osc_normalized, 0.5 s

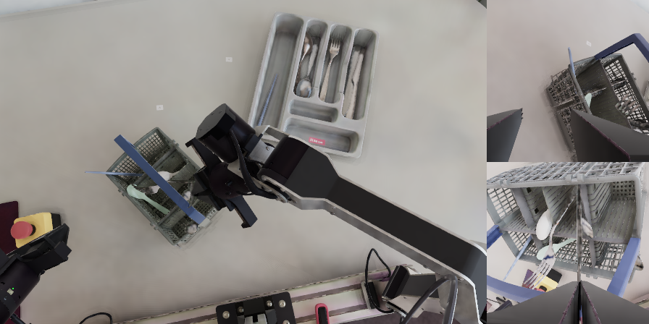R 255 61 214, 4 62 -79, -85 -40 -36, 2. L 229 308 219, 64 -18 -75, 15 -92 35, 39. Camera 147 -1 762, 26 -5 -96, -19 -98 0

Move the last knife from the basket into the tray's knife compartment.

[-0.073, -0.100, 0.377, 0.071, 0.043, 0.178, 1.00, 0.000, 0.000, 0.000, 0.000, 0.000, 0.000, 0.07]
